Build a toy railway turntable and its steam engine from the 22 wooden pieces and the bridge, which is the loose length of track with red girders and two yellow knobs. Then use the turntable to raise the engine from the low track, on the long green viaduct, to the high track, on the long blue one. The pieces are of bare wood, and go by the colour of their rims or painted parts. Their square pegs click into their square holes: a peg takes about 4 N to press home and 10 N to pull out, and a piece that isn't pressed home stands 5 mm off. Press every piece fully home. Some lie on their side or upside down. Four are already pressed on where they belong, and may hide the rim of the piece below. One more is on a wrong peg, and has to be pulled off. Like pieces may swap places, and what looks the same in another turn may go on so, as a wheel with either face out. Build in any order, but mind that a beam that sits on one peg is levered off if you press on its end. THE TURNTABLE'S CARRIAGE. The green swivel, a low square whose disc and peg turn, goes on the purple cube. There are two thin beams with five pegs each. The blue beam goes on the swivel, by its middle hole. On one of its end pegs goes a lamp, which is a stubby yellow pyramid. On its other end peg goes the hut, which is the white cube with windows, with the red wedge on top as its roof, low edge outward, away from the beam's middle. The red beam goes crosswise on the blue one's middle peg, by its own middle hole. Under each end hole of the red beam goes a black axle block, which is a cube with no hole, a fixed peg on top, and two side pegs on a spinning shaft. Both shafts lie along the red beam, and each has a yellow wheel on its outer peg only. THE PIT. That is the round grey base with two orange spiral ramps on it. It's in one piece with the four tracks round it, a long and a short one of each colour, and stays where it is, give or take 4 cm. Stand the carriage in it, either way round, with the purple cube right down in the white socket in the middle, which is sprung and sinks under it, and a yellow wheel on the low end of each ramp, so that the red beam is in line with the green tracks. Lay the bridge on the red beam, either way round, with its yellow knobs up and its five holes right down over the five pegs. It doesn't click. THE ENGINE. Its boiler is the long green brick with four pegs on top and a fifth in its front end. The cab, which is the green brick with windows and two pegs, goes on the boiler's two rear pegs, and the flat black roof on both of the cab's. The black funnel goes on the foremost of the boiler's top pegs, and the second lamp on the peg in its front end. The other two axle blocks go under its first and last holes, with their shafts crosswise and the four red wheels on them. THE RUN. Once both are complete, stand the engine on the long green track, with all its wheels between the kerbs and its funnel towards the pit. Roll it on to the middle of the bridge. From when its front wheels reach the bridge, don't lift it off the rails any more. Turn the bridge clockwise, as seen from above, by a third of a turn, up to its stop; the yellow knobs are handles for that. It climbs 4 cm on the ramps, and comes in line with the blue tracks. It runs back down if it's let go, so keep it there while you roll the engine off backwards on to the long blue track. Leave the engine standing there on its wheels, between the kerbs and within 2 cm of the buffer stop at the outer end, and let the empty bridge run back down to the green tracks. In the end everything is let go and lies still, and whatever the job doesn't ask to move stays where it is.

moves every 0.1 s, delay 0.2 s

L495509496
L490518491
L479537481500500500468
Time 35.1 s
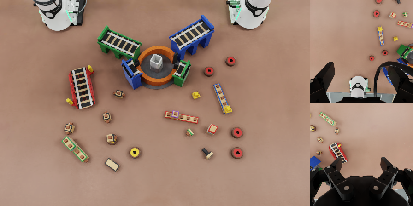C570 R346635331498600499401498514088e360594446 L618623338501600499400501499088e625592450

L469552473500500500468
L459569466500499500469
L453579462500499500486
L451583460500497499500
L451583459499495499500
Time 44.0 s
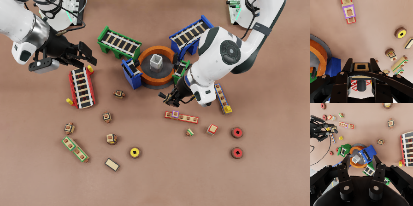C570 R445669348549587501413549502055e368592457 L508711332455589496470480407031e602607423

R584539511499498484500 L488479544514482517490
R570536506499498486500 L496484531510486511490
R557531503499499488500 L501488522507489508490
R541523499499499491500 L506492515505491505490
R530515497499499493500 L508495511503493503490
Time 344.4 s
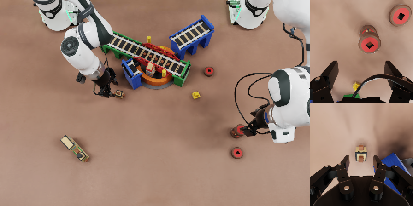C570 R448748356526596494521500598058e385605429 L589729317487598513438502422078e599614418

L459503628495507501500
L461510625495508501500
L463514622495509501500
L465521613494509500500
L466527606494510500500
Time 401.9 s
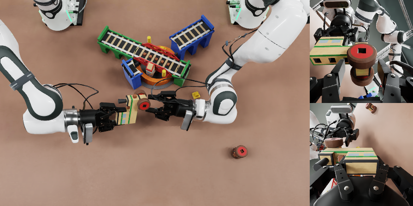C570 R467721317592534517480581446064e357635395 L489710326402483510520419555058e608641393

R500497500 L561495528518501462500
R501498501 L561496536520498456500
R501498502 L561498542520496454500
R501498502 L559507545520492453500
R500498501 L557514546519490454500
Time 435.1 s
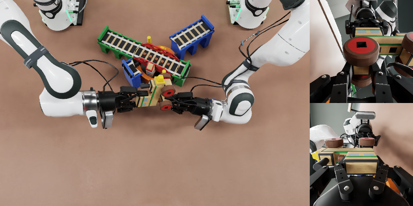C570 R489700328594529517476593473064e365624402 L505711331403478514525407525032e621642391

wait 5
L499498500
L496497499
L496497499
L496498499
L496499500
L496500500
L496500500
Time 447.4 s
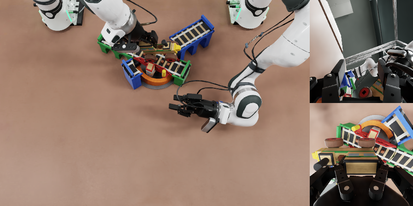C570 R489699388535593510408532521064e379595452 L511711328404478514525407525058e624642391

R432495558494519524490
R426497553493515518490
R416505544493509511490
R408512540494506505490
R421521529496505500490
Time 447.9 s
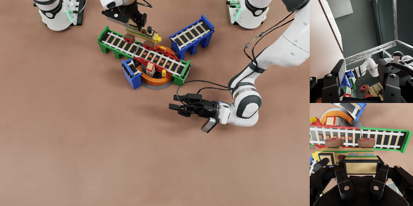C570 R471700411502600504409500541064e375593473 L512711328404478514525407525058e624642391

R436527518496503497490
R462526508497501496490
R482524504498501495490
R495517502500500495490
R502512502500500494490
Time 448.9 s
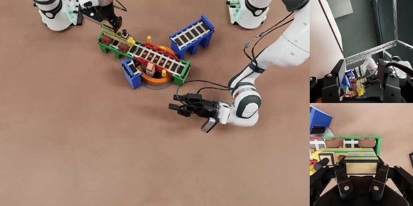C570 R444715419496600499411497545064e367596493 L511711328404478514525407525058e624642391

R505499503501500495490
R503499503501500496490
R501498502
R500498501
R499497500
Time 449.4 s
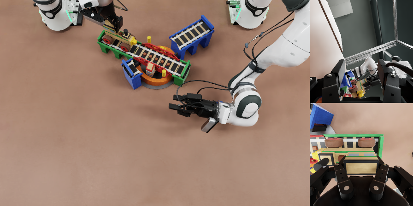C570 R446716420500600500411500545064e367596493 L511711328404478514525407525058e624642391

R498497499
R498497499
R498498499
R498498500
R498499500
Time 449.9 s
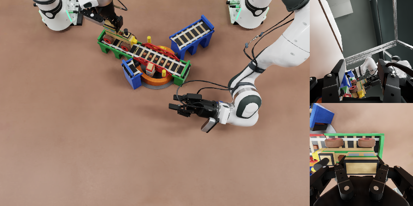C570 R446715420501600500411500545064e366596493 L511711328404478514525407525058e624642391

hold
hold
hold
hold
hold
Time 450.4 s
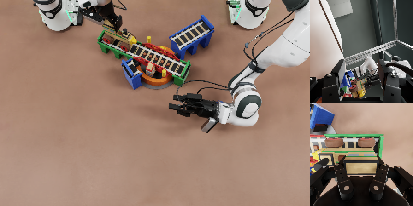C570 R446715420501600500411501545064e366596494 L511711328404478514525407525058e624642391

hold
R501504501
R501508501
R501508501
R501507500
R503506499
R503505498
R504505498
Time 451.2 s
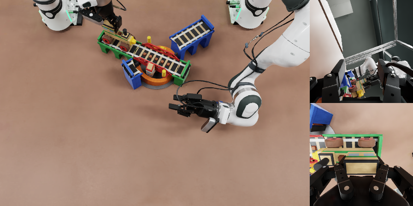C570 R445716420500600500411500545064e366596494 L511711328404478514525407525058e624642391

R504505499
R504506499
R504506499
R504507499
R504508499
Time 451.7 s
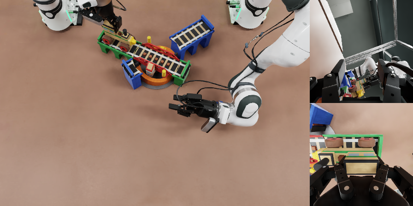C570 R445716420500600499411501545064e366596494 L511711328404478514525407525058e624642391

R504508499
R504508499
R504508499
R504508499
R505507499
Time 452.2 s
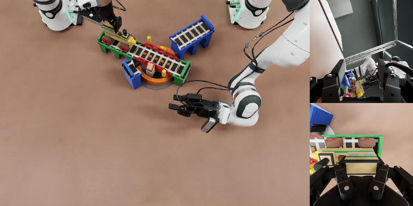C570 R445717420500600498411501545064e366596494 L511711328404478514525407525058e624642391

R505507499
R505506499
R505506499
R505505499
R504504499
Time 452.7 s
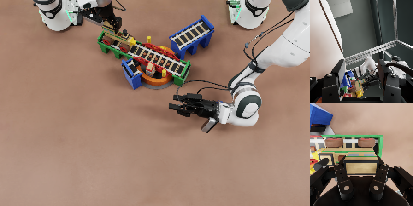C570 R445718420500600498411501545064e366596493 L511711328404478514525407525058e624642391

R503501498
hold
hold
hold
hold
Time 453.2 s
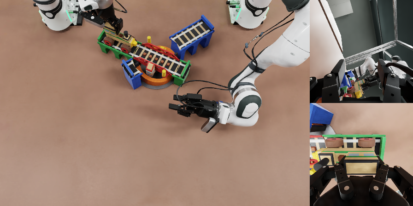C570 R446719420501600500411501545064e368595491 L511711328404478514525407525058e624642391

R499501501
R498501501
R498501501
R498501501
R498501501
R498501501
R498500501500500501514
R498500501500500501510
R498500501500500501510
R499500501
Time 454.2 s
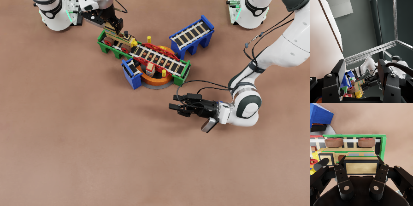C570 R446719420501600500411501545067e368595491 L511711328404478514525407525058e624642391

R507499495
R515498490
R523498485
R529498481
R533499480
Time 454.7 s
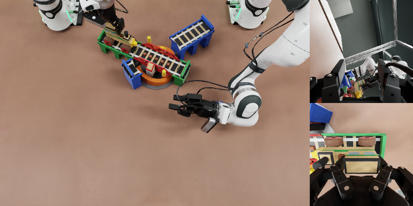C570 R447719420500600500411500545074e369595489 L511711328404478514525407525058e624642391

R535500479
R536500479
R536500479
R536500479
R536499480
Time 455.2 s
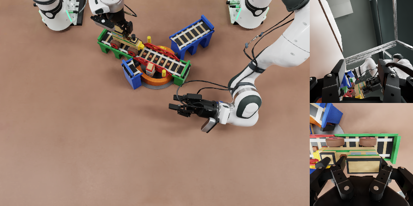C570 R457719415499600500411499545074e375594479 L511711328404478514525407525058e624642391

R536499480
R536499481
R536500481
R536500481
R536500482
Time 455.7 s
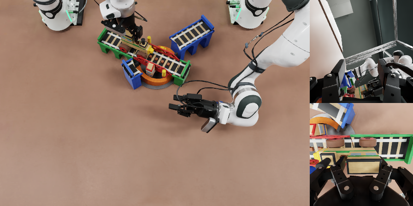C570 R469719408499600499411499546074e379594462 L511711328404478514525407525058e624642391

R536500483
R535500484
R535499485
R535499486
R534500486
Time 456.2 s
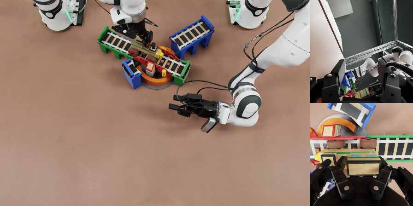C570 R479719403500600499411501546074e382597448 L511711328404478514525407525058e624642391

R529500487
R525501489
R519501491
R515500493
R510500495
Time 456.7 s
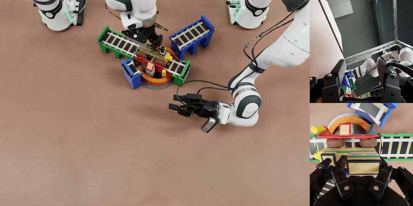C570 R489719398501600501411500546074e386601437 L511711328404478514525407525058e624642391

R507499497
R504499498
R503499498
R502500498
R502500498
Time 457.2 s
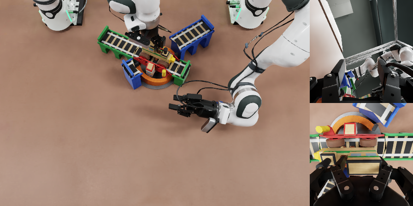C570 R491719397501600502411500546074e388603434 L511711328404478514525407525058e624642391

R502500499
hold
hold
hold
hold
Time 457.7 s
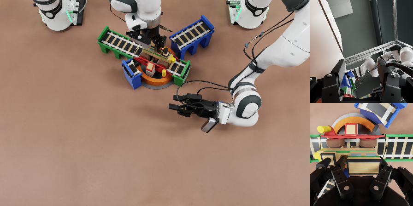C570 R492719397500600500411500545074e388603435 L511711328404478514525407525058e624642391

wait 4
R500500500500500499508
R500500500500500499508
R500490500500500499507 L510500501
R500480500 L520500501
R499466500501499500500 L541500501
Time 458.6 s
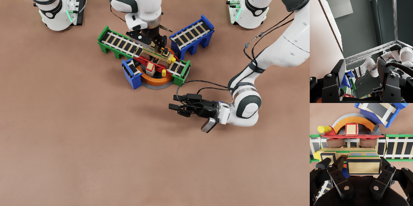C570 R492719397500600500411500545082e388603435 L511711328404478514525407525058e624642391

R497453502 L560498503
R500440496503490500500 L579497507
R504431490506482500500 L590497513
R512438475509473500460 L583495517499503498500
R521449464512467500460 L571493519499503498500
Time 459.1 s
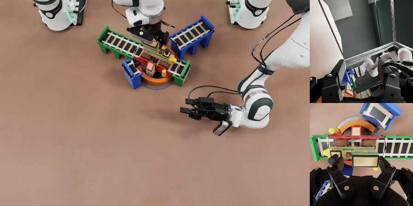C570 R493708394499600499409500542082e388603435 L526713324404476512526407525058e630642391

R531481457515464499460 L550492520499503497500
R539510451517462498471 L535492521499504497500
R540543453516464498487 L520493521500504497500
R539562460516467497495 L511494520500504497500
R532563474513473497500 L506495519500504498500
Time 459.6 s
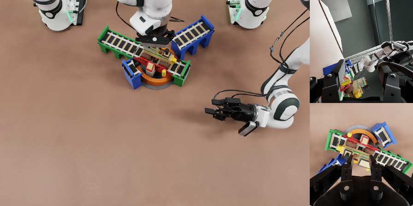C570 R499694376495600508400495498034e394613424 L550713324404476511526407526058e640640393

R525553486510478497500 L505495519500504498500
R517533496506484497500 L505495519500504498500
R510518502504488498500 L505495519500503498500
R506506505502491498500 L506495515500502498500
R503501506501493498500 L506495511
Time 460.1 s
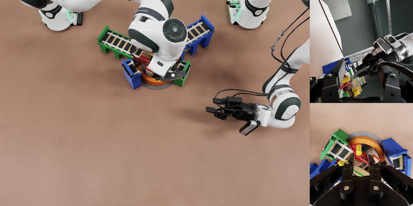C570 R506717368494598519403498476034e405633411 L550712326404476513526407526058e640639393

R503497505500495498500 L505496506
R503497505500495499500 L502499502
R503497505500496499500
R503497505500496499500 L498503498
R502496504500496498500 L498503498
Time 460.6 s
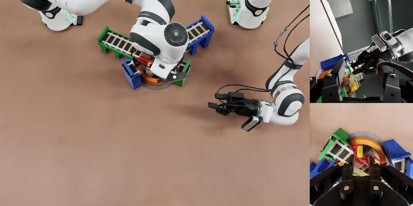C570 R506719369493598520404499473034e406635410 L552710329403478514525406525058e641635395

R502496504500496498500 L498503497
R502496504500496498500 L498503497
R502496504 L498503497
R501496503 L498503497
R500496503 L498503497
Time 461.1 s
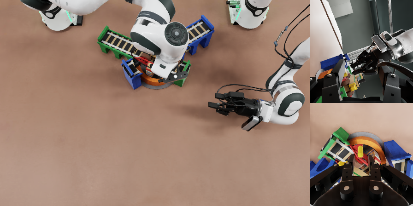C570 R507719369493598520405500470034e406635410 L552710330403478514525406525058e641635395

R499497502 L498503497
R498498502 L498502497
R498500502 L499501497
R498500502 L499501496
R498501501 L500500497
